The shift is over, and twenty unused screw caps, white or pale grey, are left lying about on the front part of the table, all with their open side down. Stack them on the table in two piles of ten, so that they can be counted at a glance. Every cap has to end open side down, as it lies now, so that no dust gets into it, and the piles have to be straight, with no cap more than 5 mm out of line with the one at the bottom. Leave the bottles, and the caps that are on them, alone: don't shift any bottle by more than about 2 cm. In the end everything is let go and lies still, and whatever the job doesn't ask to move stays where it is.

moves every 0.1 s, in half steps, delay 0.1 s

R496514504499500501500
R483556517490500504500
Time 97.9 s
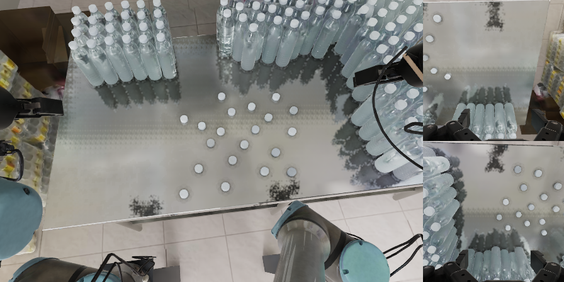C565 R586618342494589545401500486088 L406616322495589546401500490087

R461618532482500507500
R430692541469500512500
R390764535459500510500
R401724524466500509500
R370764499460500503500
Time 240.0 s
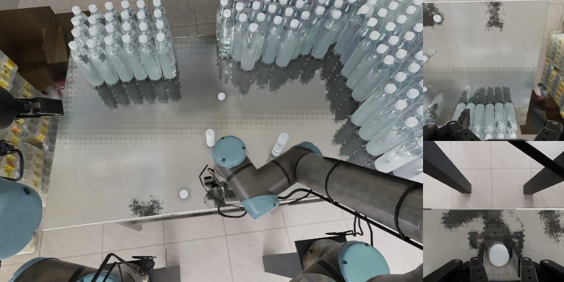C565 R506716307500600500401500488041 L406616322495589546401500490087

R500494497500500500476
R499480499500500500479
R499466499500500500488
R500464500500500500488
R500472500500500500488
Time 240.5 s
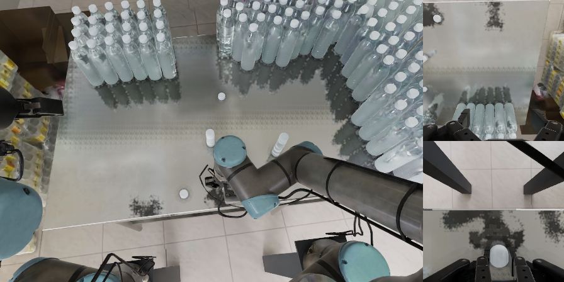C565 R507715307500600500401500488028 L406616322495589546401500490087

R500482500
R500490500
R500494500
hold
hold
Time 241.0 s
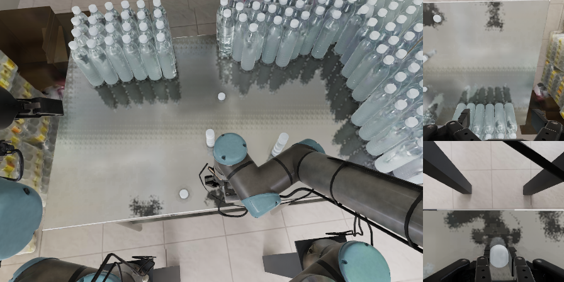C565 R507712307500600500401500488028 L406616322495589546401500490087

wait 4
R493494513
R481476546
R464446591
R448414639
R437386676
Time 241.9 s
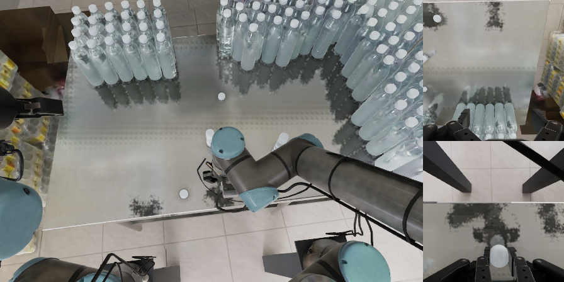C565 R505709312500600500401500488028 L406616322495589546401500490087

R436366697
R442358697
R454368676
R468394636
R480428589
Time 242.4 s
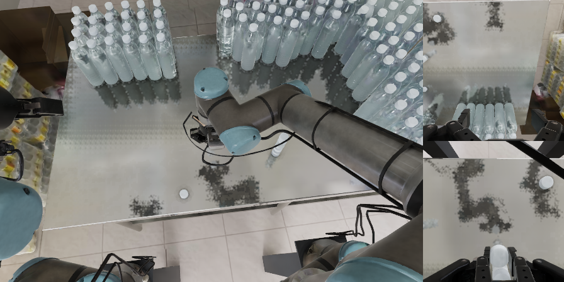C565 R495688341500600500401500488028 L406616322495589546401500490087

R489458554
R496480527
R499492513
R500498506
hold
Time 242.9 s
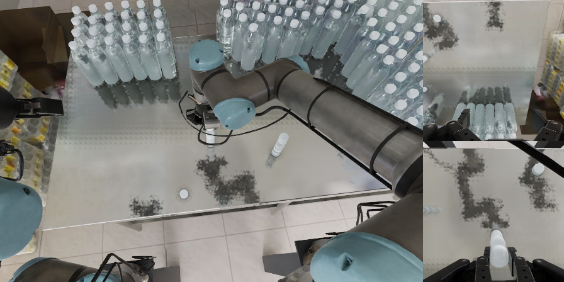C565 R494683348500600500401500488028 L406616322495589546401500490087

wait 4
R499512499
R500524500
R500536500
R500544500
R500546500
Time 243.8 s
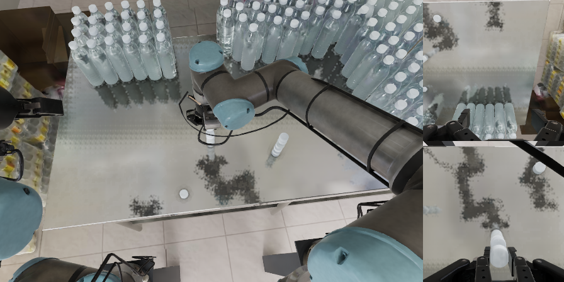C565 R494685348500600500401500488028 L406616322495589546401500490087

R500538500
R500534500
R500530500
R500524500
R501518499
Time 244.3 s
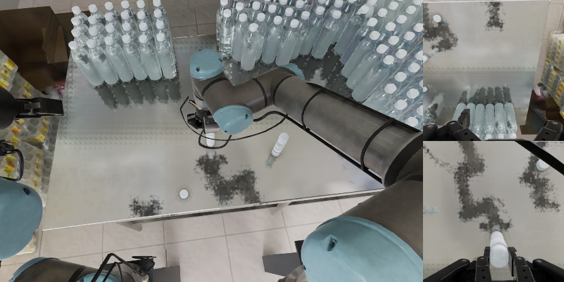C565 R494691348500600500401500488028 L406616322495589546401500490087

R500512497500500500515
R500508497500500500515
R499494499500500500515
R500480500500500500515
R500468500500500500512
